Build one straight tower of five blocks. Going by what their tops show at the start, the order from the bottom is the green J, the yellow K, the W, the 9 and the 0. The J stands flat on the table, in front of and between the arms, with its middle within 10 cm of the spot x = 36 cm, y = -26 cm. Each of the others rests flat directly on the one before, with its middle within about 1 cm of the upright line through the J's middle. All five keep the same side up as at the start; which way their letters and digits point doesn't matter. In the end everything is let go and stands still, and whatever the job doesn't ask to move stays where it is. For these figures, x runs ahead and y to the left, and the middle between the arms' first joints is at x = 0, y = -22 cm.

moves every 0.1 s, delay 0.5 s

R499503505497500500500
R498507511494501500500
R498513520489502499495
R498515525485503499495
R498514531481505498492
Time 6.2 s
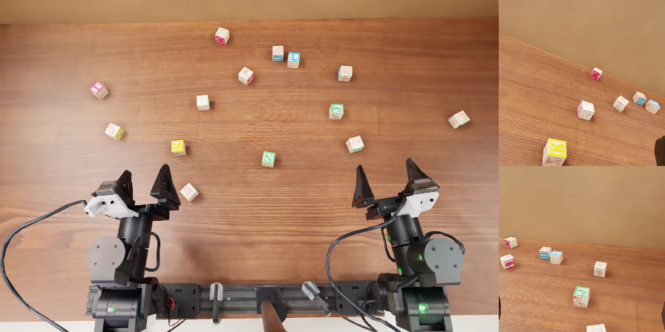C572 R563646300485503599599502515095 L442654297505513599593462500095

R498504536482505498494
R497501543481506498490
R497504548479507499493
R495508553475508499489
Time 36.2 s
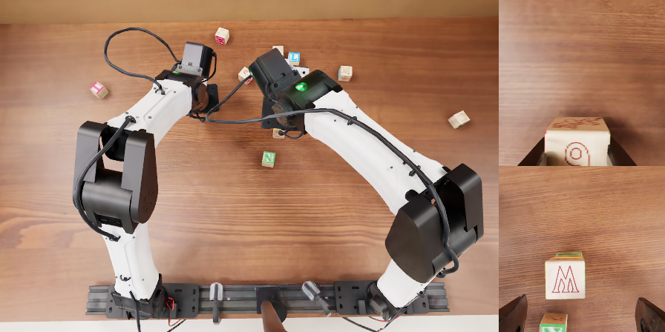C572 R521667334507593537599498486064 L462690354496593536600501507030

R564543479497472497500 L571451479507500497490
R551536481497471499500 L567452481508499497490
R539529484498470500500 L564457482507498497490
R521518490500473501500 L553467486506498498490
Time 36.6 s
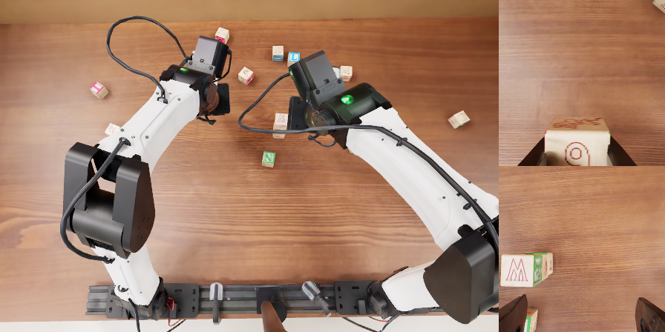C572 R536663331502590544600502491064 L472676345498594535600502502030

R510512493501476502500 L546478490504498499490
R500505496502482502500 L530492494502498501490
R494502497502487502500 L522497497501498501490
R493501498501491502500 L511497500502497501490
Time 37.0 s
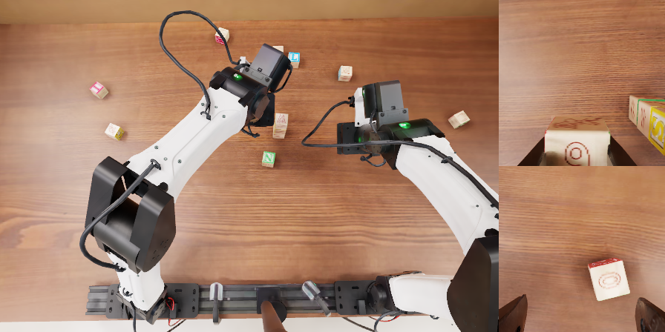C572 R561679325499592538600499506064 L497666335501594535600501495030

R494500499501494502500 L506495503503497500490
R495499499501496502500 L504494504503497500490
R495499499501496502500 L503494504503498500490
R496499499501497502500 L503494504503498500490
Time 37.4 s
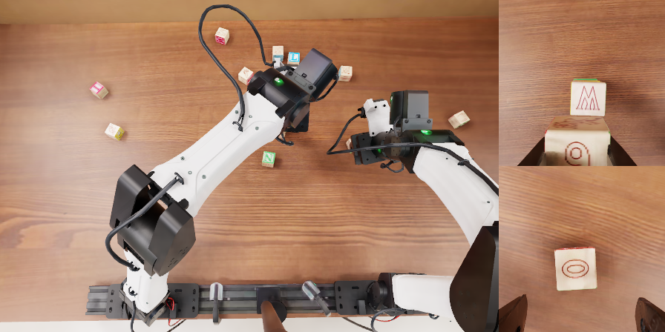C572 R567683323493593537598499521064 L510660330502593536600500492030

R497499500 L503494503503499500490
R499498500 L503495502
L502497501
L501498501
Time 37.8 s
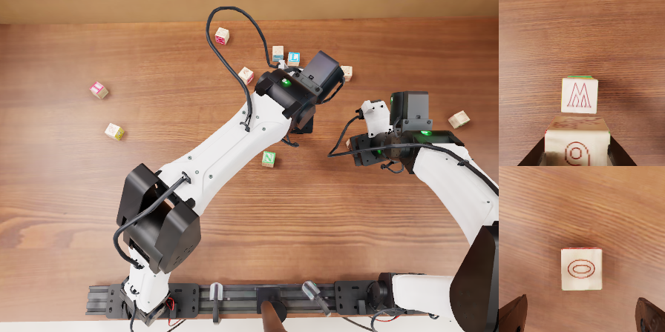C572 R566684323491592537597500526064 L512661329501594535600501493030

hold
R500498501
hold
hold
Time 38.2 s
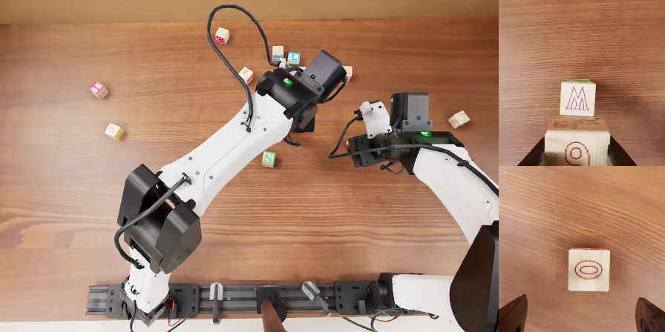C572 R565684323488592537596501529064 L513660329501593537600501494030

hold
hold
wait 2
R500505503 L500504505
R499510505 L499507509500501500490
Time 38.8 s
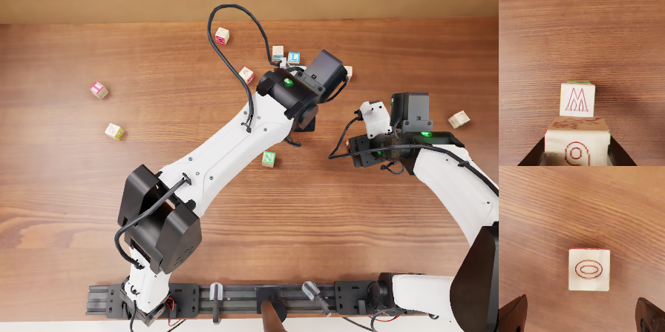C572 R565684323488592537596501529064 L513659330501593538600501495030

R499520507 L498512513500502500490
R498530507496501500500 L496514515499504500490
R498535505494501500500 L495515513499504500490
R499532503494502500500 L493517510498503501490
R498525501495501500500 L494517505498502501490
R498521500496501500500 L494520501497501501490
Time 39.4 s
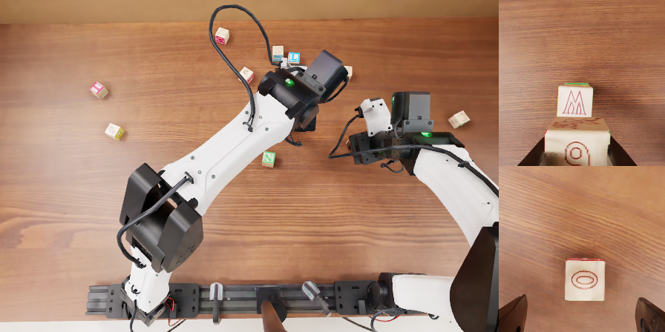C572 R565683326488590541596500529064 L514661331501592538600501494030

R498516498496501500500 L493520499497501501490
R498514496495501500500 L492520498496501502490
R498513495495501499500 L491517498496501502490
R498512496496501499500 L491514498496501502490
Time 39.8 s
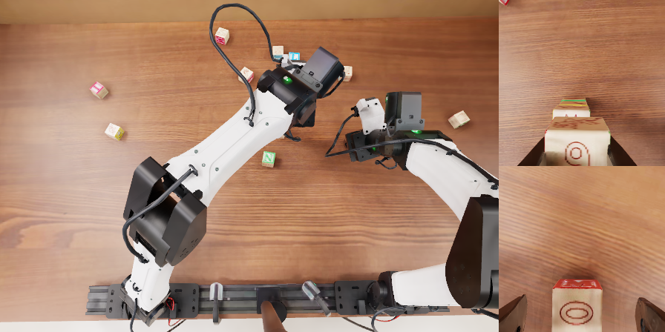C572 R565689329488591541596500528064 L514663335503592540600500492030

R498512496496501500500 L491513498496500502490
R498512496496501499500 L491513498496500502490
R499509496496501499500 L492513498496500501490
R500505498 L493511497497500501490
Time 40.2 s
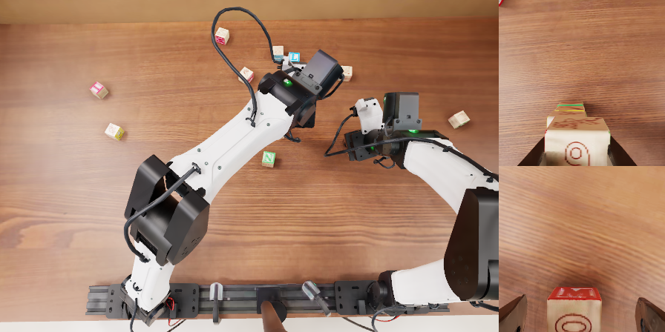C572 R565691330488591541596500528064 L515665335504591540600500491030

R501502499 L496506498
hold
hold
hold
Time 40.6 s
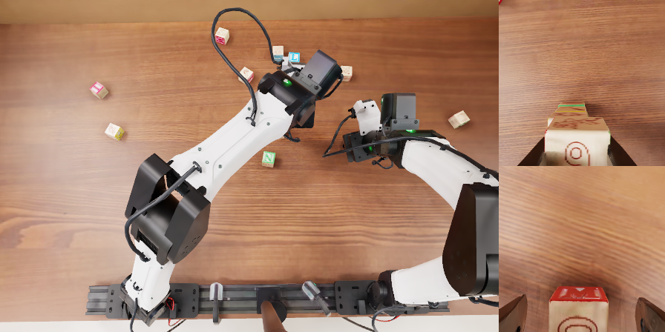C572 R565693329487591538596501528064 L514667336503592539600501491030

hold
hold
R500499502
R500499502501500500460 L500499500500500500535
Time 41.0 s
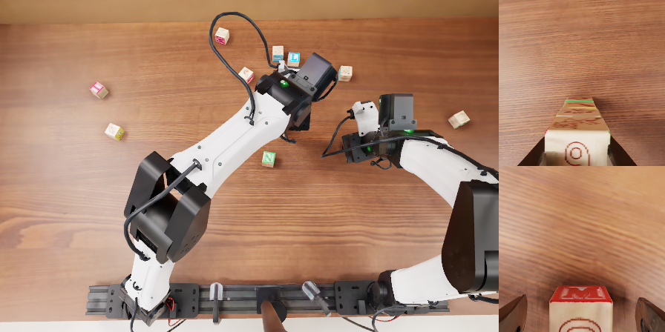C572 R565694329488592537596501527064 L513669335502593537600501491030

R500498502501500500460 L500499500500500500535
R500498501501500500472 L500498500500500500522
R500498502501500500485
R500498501501500500486
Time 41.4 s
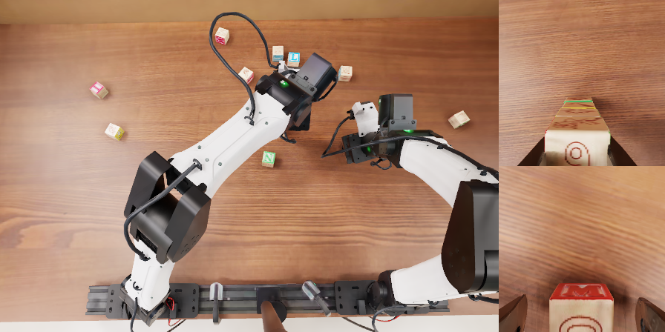C572 R565695328488592537596501527064 L513669335502593537600501491030

R500498501501500500486
R500498501 L500498501
L500499501
L500483499502500499500
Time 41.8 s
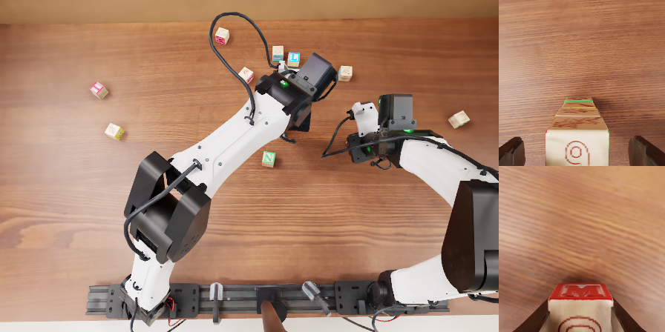C572 R565695328488592537596501527030 L513669335502593537600501491063

L500468497504500497500
R500486503503500501490 L501447493505500496500
R500474504505500501490 L503427491507500495500
R499459503506500501490 L500414491509500493500
R498448505507500500490 L496415489509500493500
R485444508507501500490 L482438487508502495500
R471445510506502501490 L471459489507503496500
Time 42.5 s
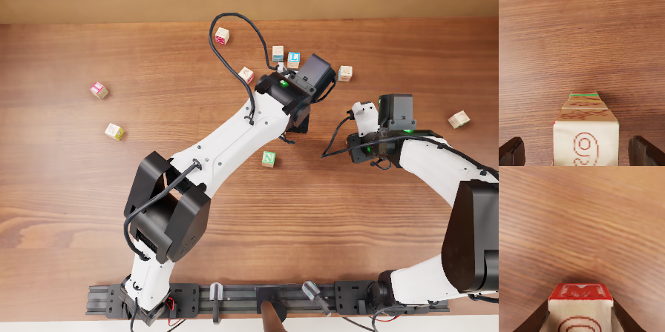C572 R565695328488592537596501527030 L511669333500594534599503491063

R453448509504506502490 L451489488504505498500
R443449510504512502490 L435511490501506500500
R438451510503517502490 L428527488499507502500
R439454511503521502490 L432531486499510502500
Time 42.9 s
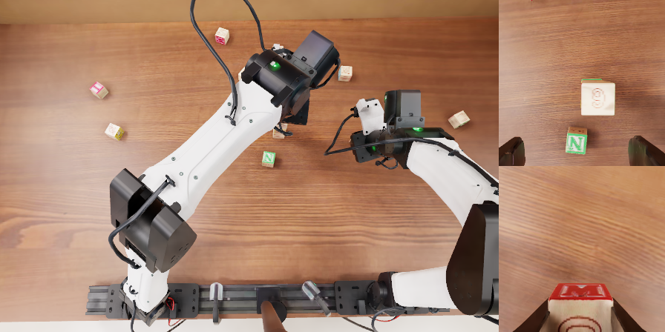C572 R564685327488592538596501527030 L508649330502593536600502491063

R444463512501523501490 L444528486499511501500
R448472512499524500490 L454524487499512500500
R458478512500524500490 L472516490499511499500
R465481513501523500490 L483511492499510499500
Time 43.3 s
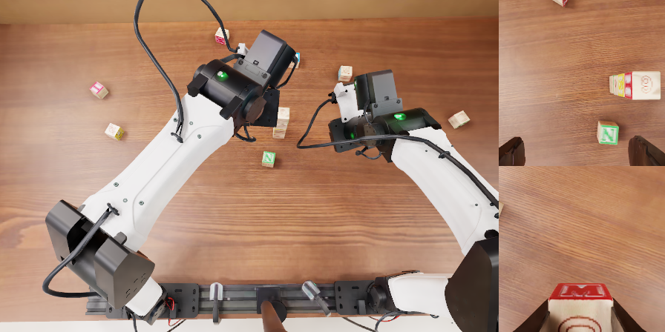C572 R546671328488591539596501528030 L491648328504592540599500490063

R478488511501520499490 L495503495501508499500
R485493511501516499490 L500498497502505498500
R494498508501511499490 L503494498503503498500
R499499507502507499490 L503493498503502498500
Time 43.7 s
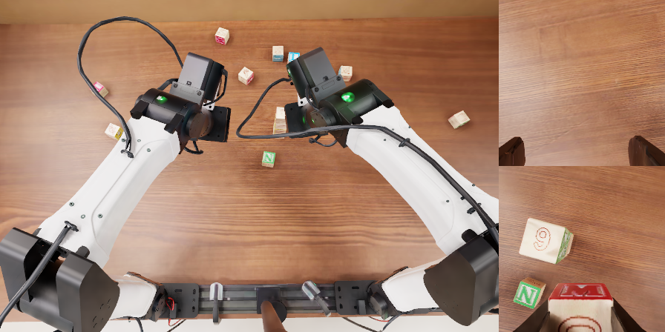C572 R524658329494592538599501514030 L470659325504593537599502485063

R502499505502504499490 L502493498503502498500
R502499505501503499490 L502493498503501498500
R502499504 L502494499
R501499504 L501497499
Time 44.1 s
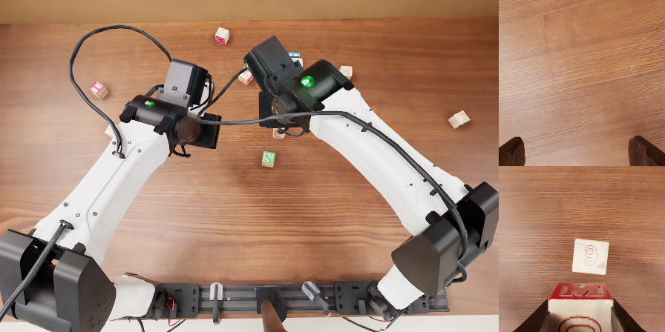C572 R516655331500592538600500498030 L466663324505594534598502479063

R501500503
R501501502
hold
hold
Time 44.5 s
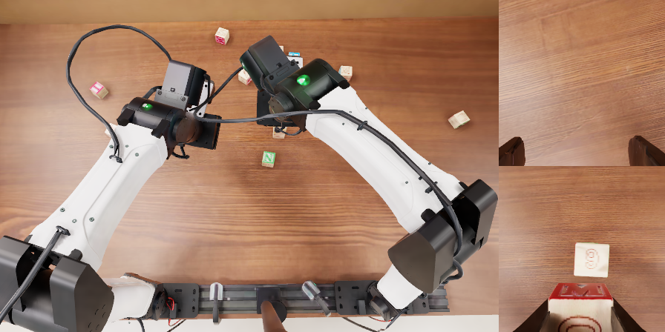C572 R516655331502592539600501494030 L467661324507593536597501478063

hold
hold
hold
hold
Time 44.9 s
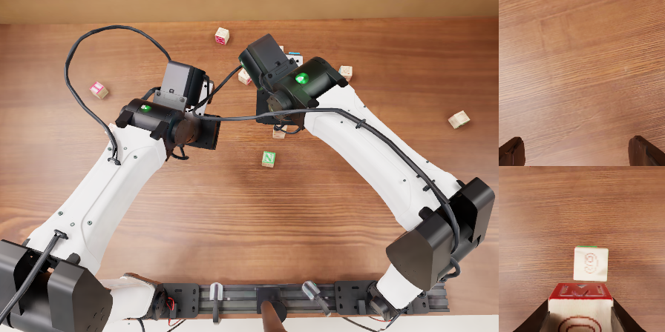C572 R516655332503592539600500493030 L467661324508593537597501478063

R503503505
R504505510
R506509515500501500490
R507512518500502500490
R507513516
R504513513
R502512508
R503514504
R504516500
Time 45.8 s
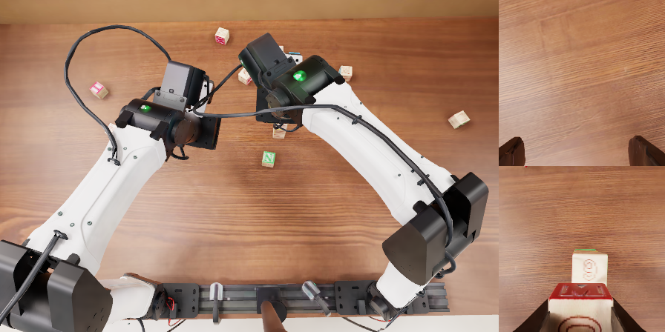C572 R516657334504592539600499491030 L467661324508593537597501478063

R505518498497499499490
R506517496497499498490
R505515497497499498490
R506514496497499498490
